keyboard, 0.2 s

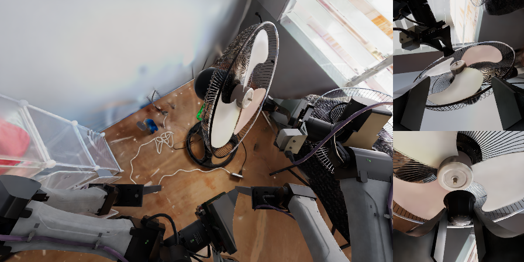R 215 481 200, -79 32 52, 3 -83 56, 35. L 73 484 -40, 87 18 46, -14 98 -12, 87. Camera 726, -1 96 27, 100 2 0

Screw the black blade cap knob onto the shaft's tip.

R> a7 f6 w4 i4 q2 l3 x35
